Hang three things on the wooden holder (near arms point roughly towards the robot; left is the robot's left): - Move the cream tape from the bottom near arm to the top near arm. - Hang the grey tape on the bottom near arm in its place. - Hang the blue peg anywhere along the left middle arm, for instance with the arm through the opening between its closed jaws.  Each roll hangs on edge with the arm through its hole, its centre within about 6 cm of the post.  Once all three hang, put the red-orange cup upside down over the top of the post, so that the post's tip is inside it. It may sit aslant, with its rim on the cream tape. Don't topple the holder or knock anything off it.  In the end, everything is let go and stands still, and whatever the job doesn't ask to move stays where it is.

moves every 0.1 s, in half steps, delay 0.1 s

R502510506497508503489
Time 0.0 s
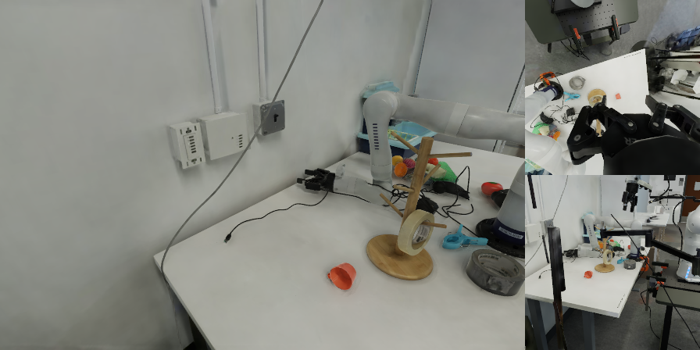C527 R598523320479598497411479458087e678451222

R505522513492514507489
R508540525486526514481
R510554535482536520490
R512566540481544523481
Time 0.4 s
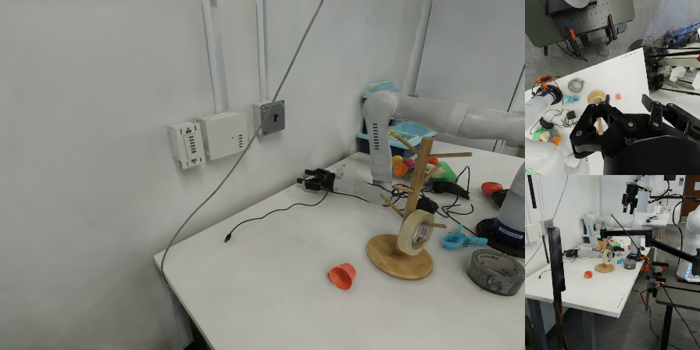C527 R599526321475597494410475465070e678451224

R513570542479548523490
R513570542477548524491
R513568542478548526500
R511566543478548526500
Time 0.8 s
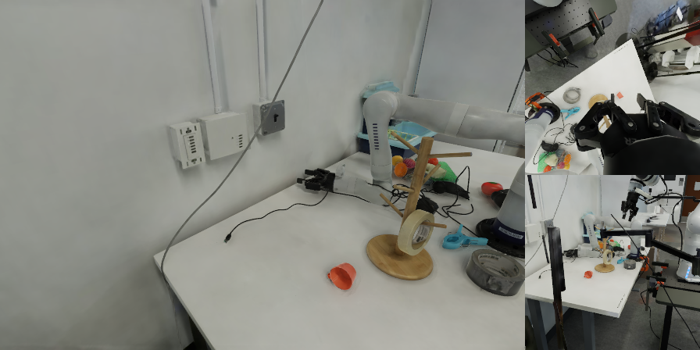C527 R601535327464593491408463486055e677450227

R513566542479550523500
R513566542479548523500
R513564542477548522500
R513564542477548524500
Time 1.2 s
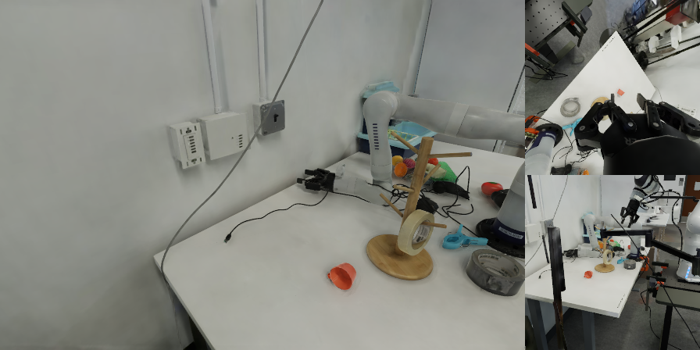C527 R602546333449585492415450515055e674448233

R513564544479548523500
R513564544479546523500
R513564542479546523500
R511562543479544523500
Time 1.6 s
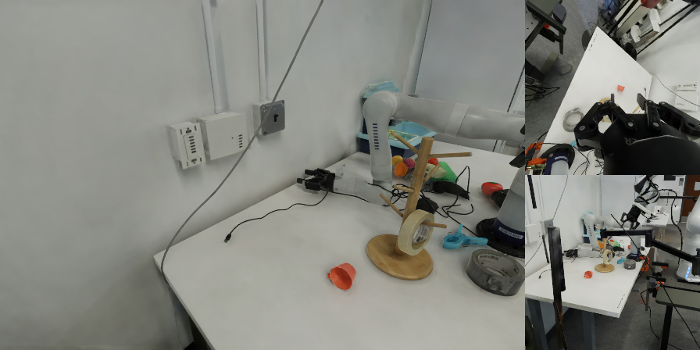C527 R604556339437577496428444541055e671447240

R510562541481544523500
R510562541480544521500
R510564541480544521500
R512564540480544521500
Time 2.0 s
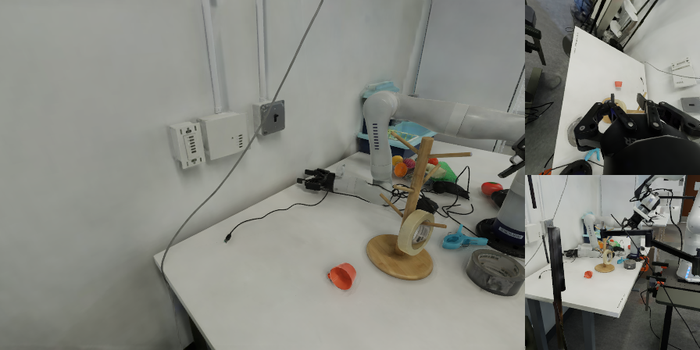C527 R606563343428570502445442560055e668447247

R512564540480544521500
R511562539480544521500
R510560537479544523500
R510558537480544525500
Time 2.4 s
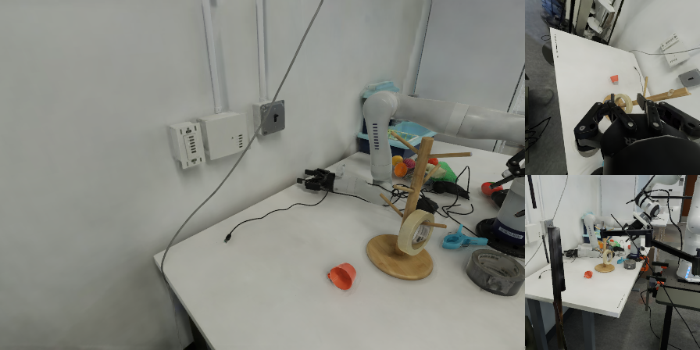C527 R608573349423562513468445577055e662448256

R510558537480544525500
R513558538480544525500
R513556538480544525500
R516556539480544525500
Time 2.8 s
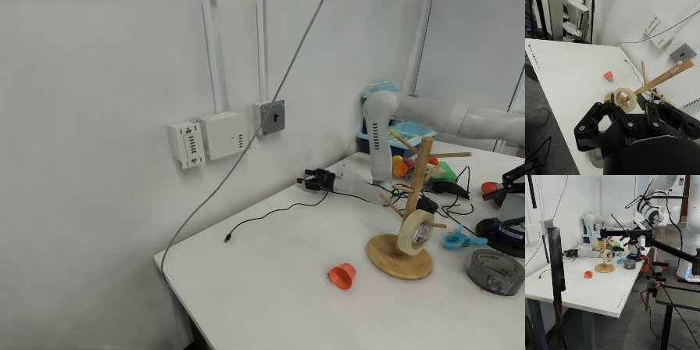C527 R609582353420554527498453588055e654451267

R518556540480544525500
R519556542480544525500
R516556541478546526500
R514556540478546526500
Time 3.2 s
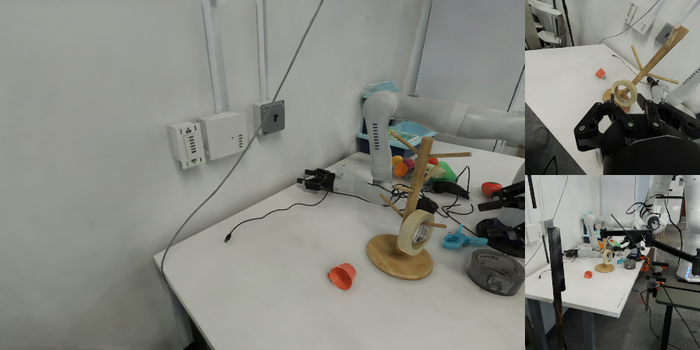C527 R611591358422548540523463590055e648455276

R510556541476546527500
R510556541476546527500
R508556542476546527500
R507540534484532519500
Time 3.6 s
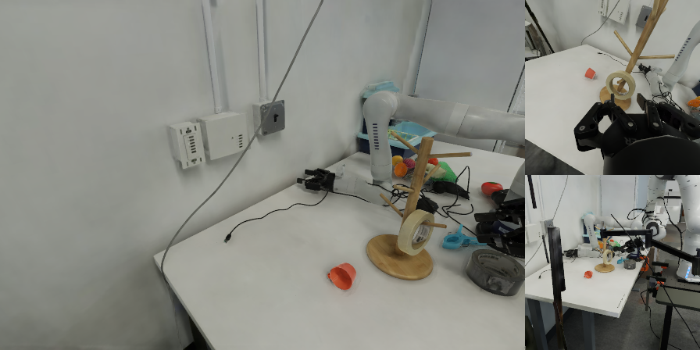C527 R613599362427544552547477585055e643461283

R505536533486530519500
R505528533488528518500
R503526533488528518500
R502518527491520514500
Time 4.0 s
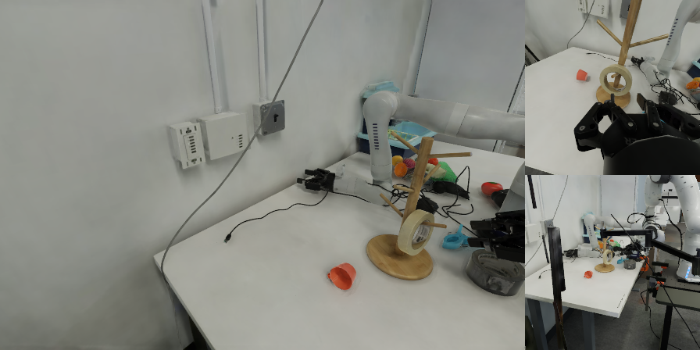C527 R614605365432543560561487578055e639465288

R502514525493518514500
R502512525493518514500
R500512526493518514500
R499510524494516511500
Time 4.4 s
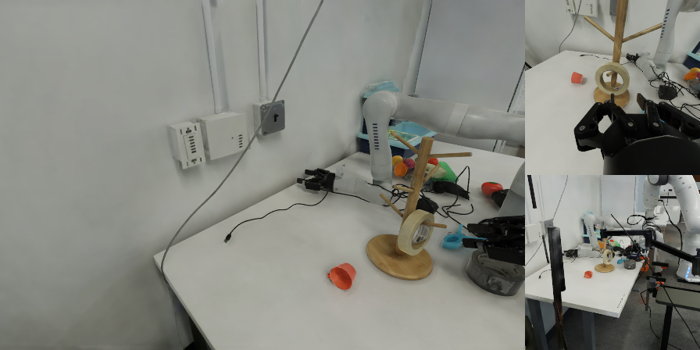C527 R614608367435542564568493573055e638467291

R496510523494516511500
R495510526494516511500
R496506521495512509500
R499504518496508506500
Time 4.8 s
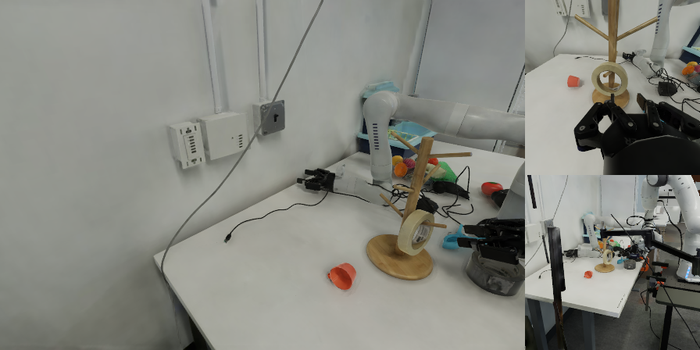C527 R613609369438542566572498569055e637469292

R502502514498506505500
R503500514499506503500
R503500514499506503500
R503500512
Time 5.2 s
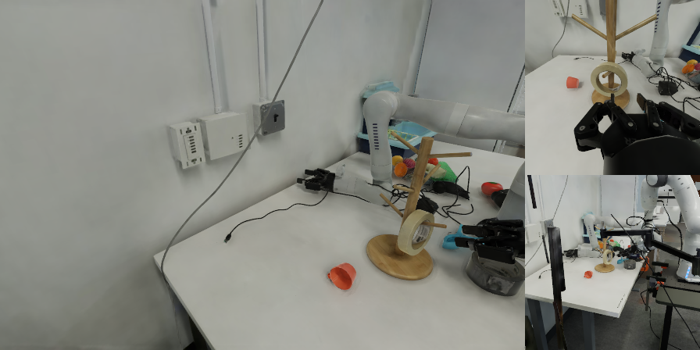C527 R612610369438542567573499568055e636469292

R503500512
R502500510
R502500510
R502500510
R503500512
R503500512
R504500509
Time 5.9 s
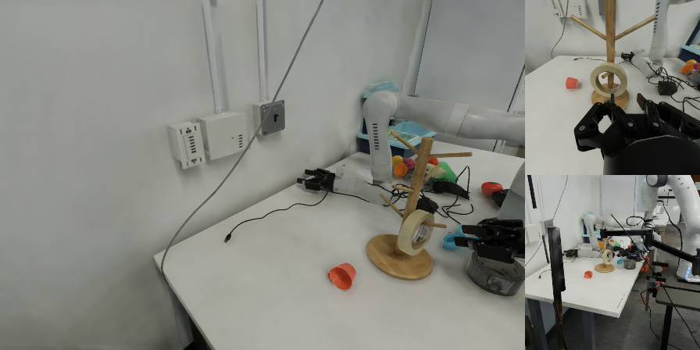C527 R612610370439541567574499568055e636469292

R503500507
R503500507
R502500506
R502500506
R502500506
R502500506
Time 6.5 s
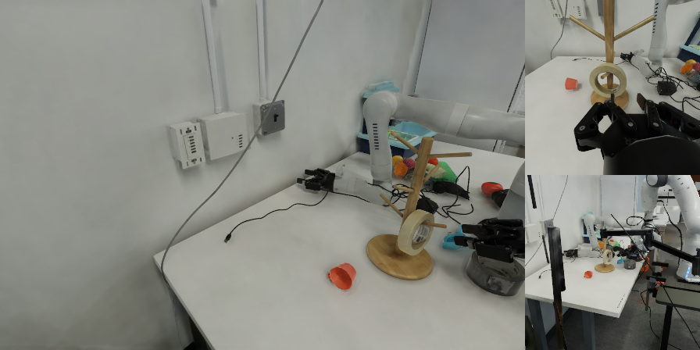C527 R613610370439541568574499567055e636470293

R502500506
R501502504
hold
hold
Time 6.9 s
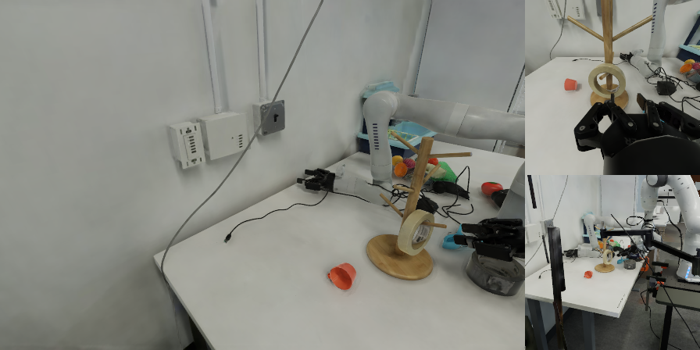C527 R613609371439541568574500567055e637470293

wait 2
R487506512
R477510524
R467514535
R461520542
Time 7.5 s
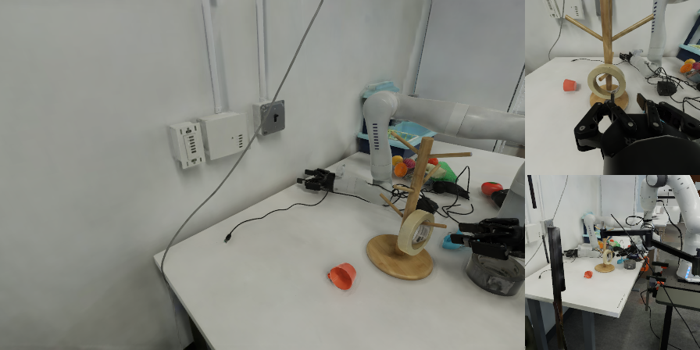C527 R612610372440541568575500566055e636470293

R461522542
R461524542
R467522537
R470520533
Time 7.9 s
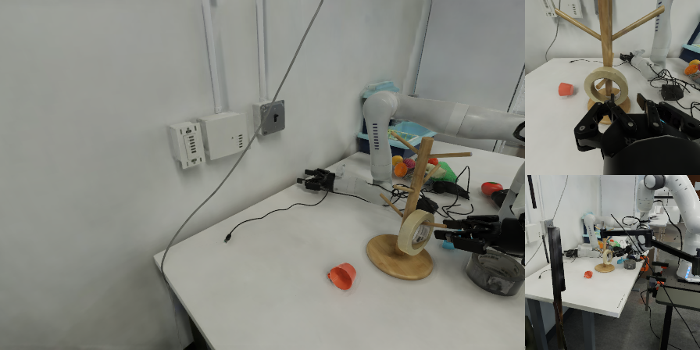C527 R606612378439541568575500566055e634473295

R475516529e494520517
R476514527e498518516
R484510519
R494506513
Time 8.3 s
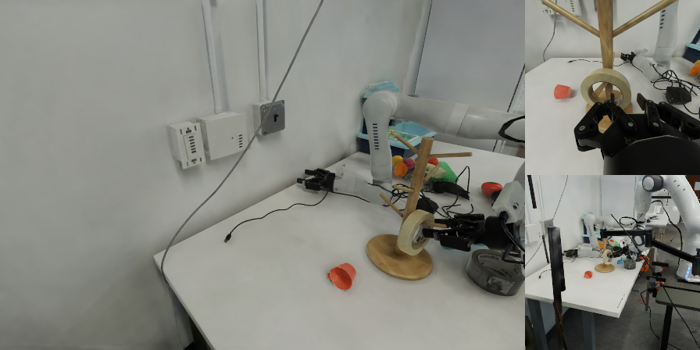C527 R602614383439541568575501567055e633476298

R500504506502500499460
R503504503502500499460
R503502501502498499460
R500500500502498499460
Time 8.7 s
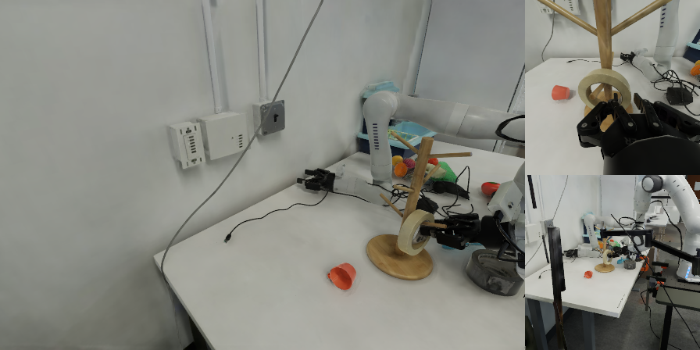C527 R601615384439541568575501566042e633477298

R497500499502498499469
R500502496499498498476
R501506491499498498478
R503506490499498498478
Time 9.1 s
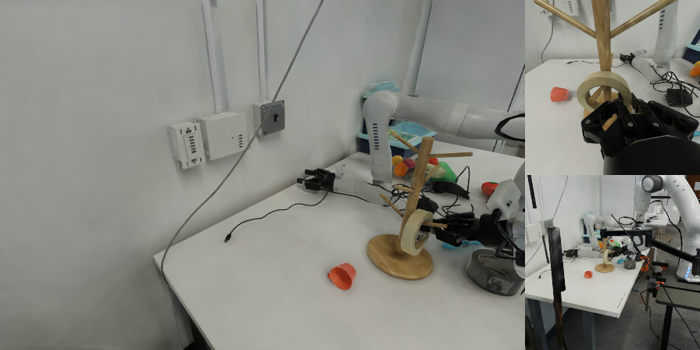C527 R601614385439540568575501566022e633477298

R503506490499498498479
R503506490
R503506490
R503506490
R503506490
R504492488
R505480485
R511466474
R516452465
R524438452
R531424444
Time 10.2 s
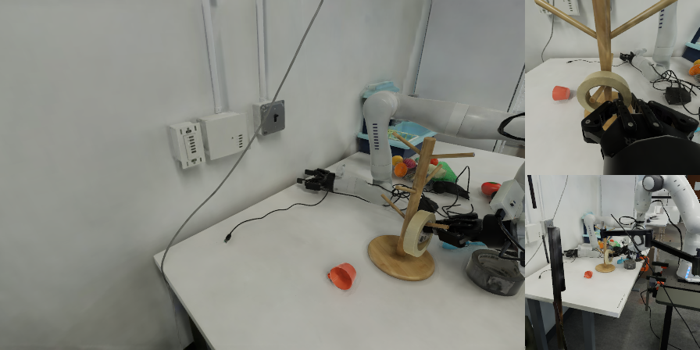C527 R602613383440542568575501566022e634475297

R540416432
R545412424
R541418430505498502490
R543404425507498501490
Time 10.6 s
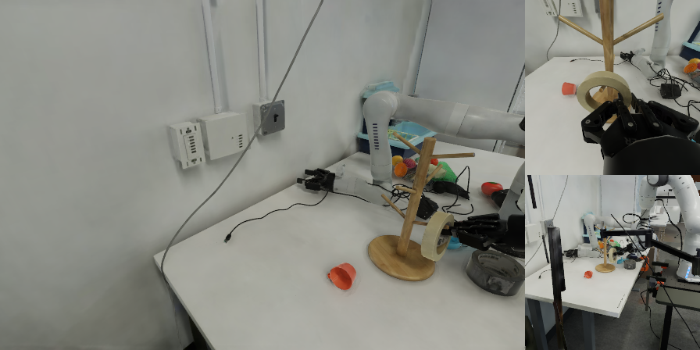C527 R608608374440544567575501566022e638468291

R545390419508498503490
R541366430510500503490
R535346443510502503490
R523328461510504503490
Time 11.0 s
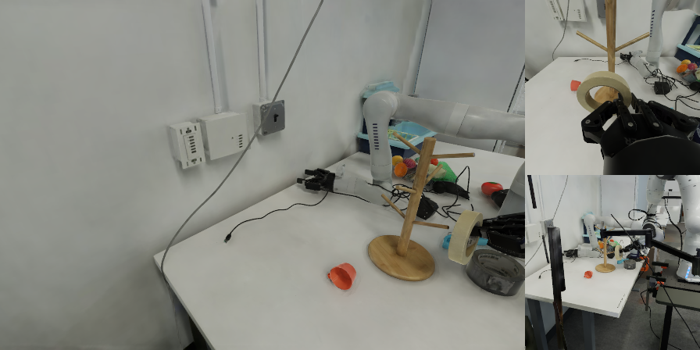C527 R614601366441545567575500566022e644461284

R508358473510502504490
R504354477510502504490
R498354479509502505490
R493344483508502503490
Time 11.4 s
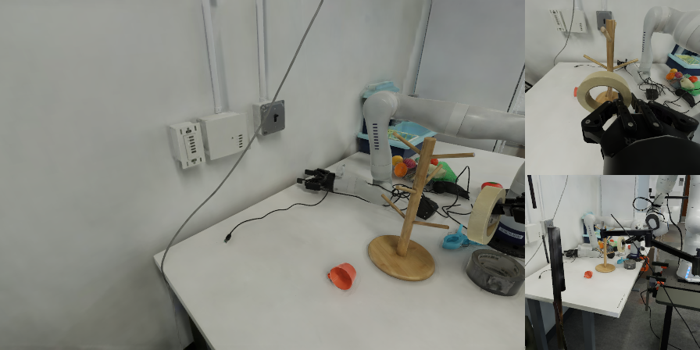C527 R618583362444544570577497564022e655450264

R482344492509502505490
R471350499507502508490
R468388502506500509490
R470424506505498507490
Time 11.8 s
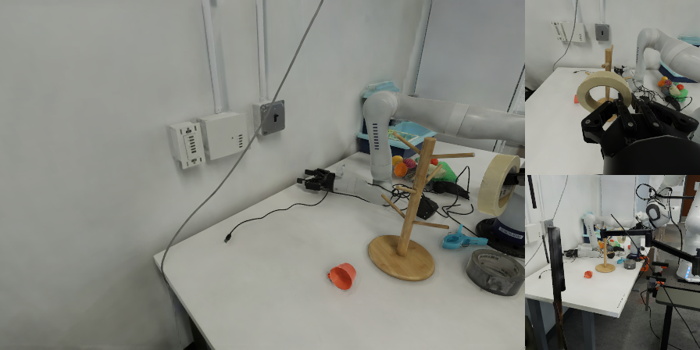C527 R618565363446544572578494562022e663447249

R471452509503498507490
R473468513500498506490
R476474510500498506490
R478476509
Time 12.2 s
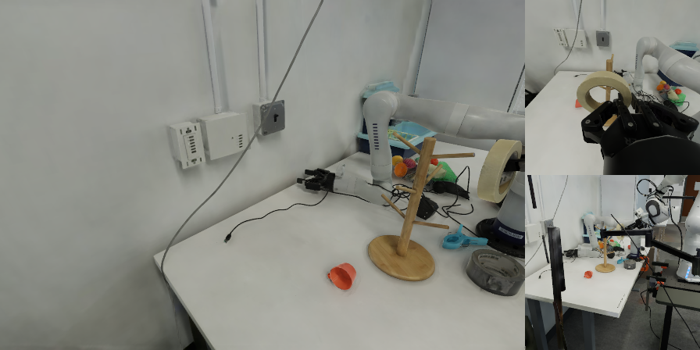C527 R617560364446542573578493562022e666447244

R480480508
R481480506
R481482506
R481482506
R481482506
R481482506
R481482506
R485482506
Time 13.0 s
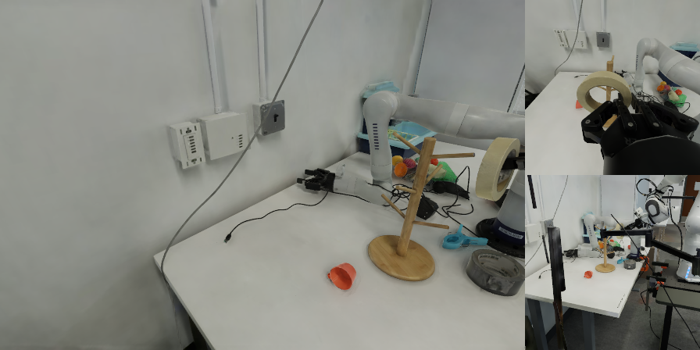C527 R616559364446542573578494562022e666447244

R493488503
R499492503
R503496501
R504496500
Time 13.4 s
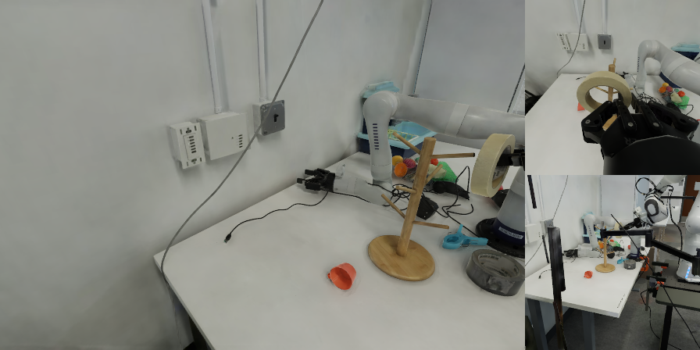C527 R614558365445541572578495563022e665447244

R504496500
R504496500
R504496500
R504496500
R503496501
R502496499
R500496500
hold
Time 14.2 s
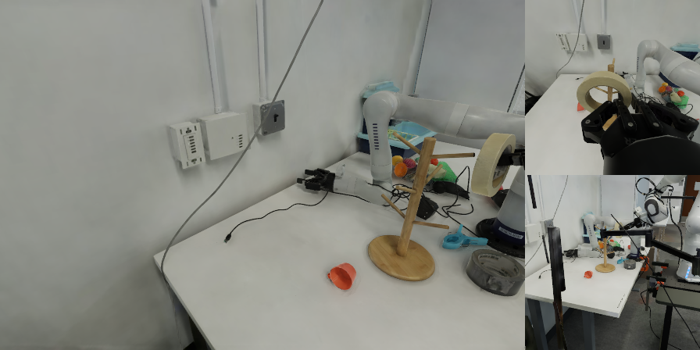C527 R614557365445541573578495562022e665447245

hold
R490504513
R481512529
R471522546
R464534560
R459544568
R457548569
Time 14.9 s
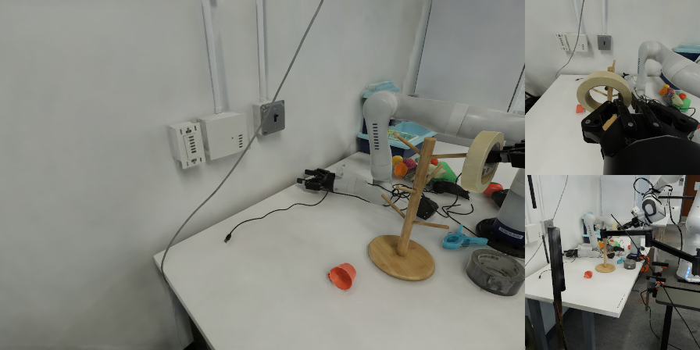C527 R612557368444541572578495563022e663447248

R466542555
R470538549
R474530543
R475524540
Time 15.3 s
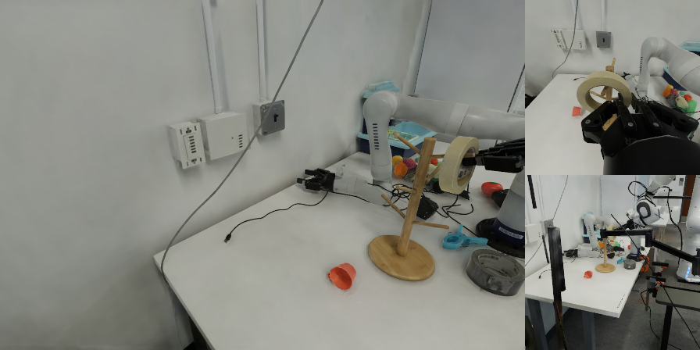C527 R607563376444542572577494563022e656449258

R479520532
R481520527
R484520524
R485520521
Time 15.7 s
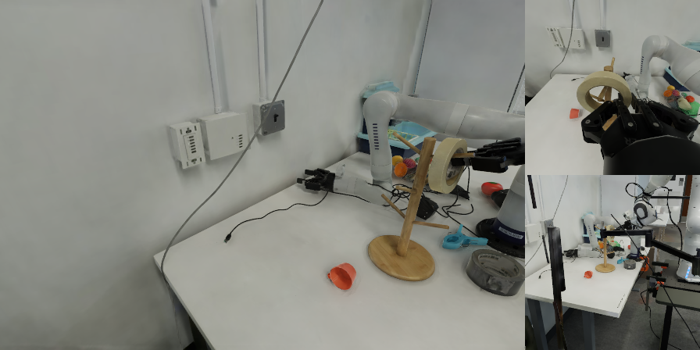C527 R604565380444542572577494563022e653450262

R486522519
R486524519
R487524516
R488520513
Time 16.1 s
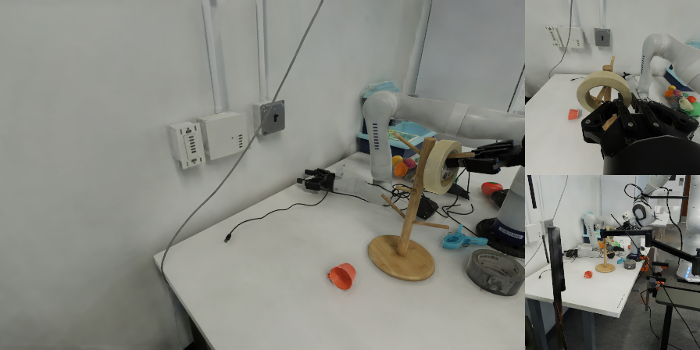C527 R603566382444542572577494563022e651451265

R491514510
R493510509501504504527
R494508507501504504527
R493508505501502504526
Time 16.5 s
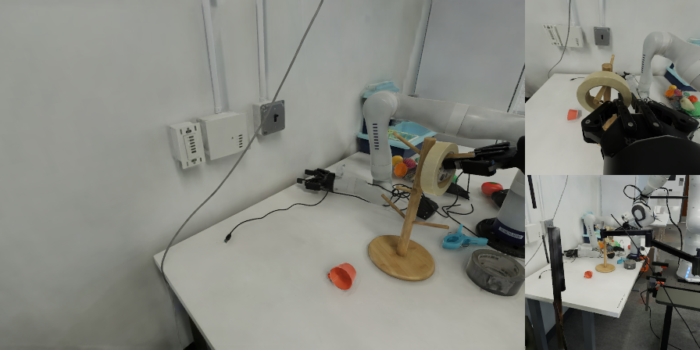C527 R603568383445542572577495563022e650451266

R494510502503502501517
R494512502501502502507
R494512502
R496512501
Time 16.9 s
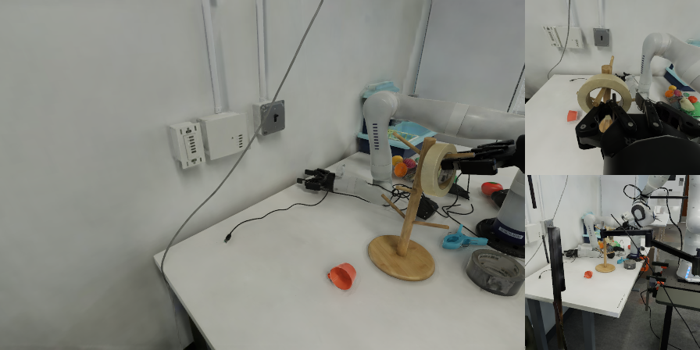C527 R602567383445542572578495563049e650451266

R496512501
R496514501
R496514500
R496514500
R496514500
R496514501
R496514501
R498512501
R499512503
R499510503
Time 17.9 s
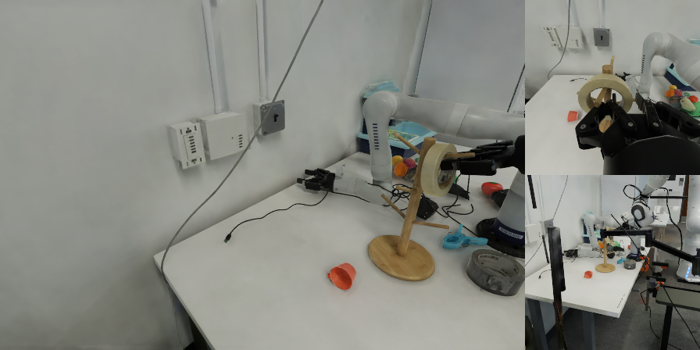C527 R602567383445542572578495563049e650451267

R499510503
R499510503
R499510503
R499510503
R501510502
R503508501
R505504502
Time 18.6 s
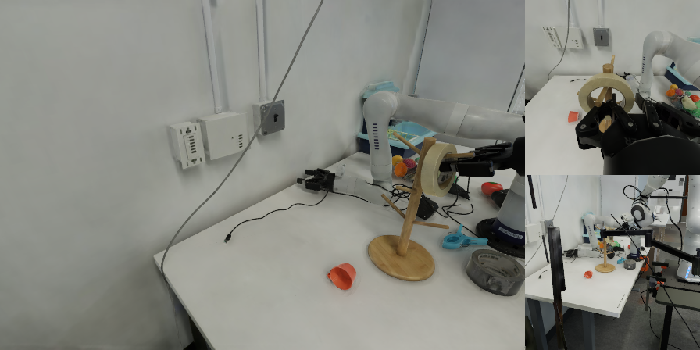C527 R601568383445541572578496562049e649452267

R506500504
R506498504
R506496504
R506498504
R505498502
R505498502
R505498502
R505498502
R516490487
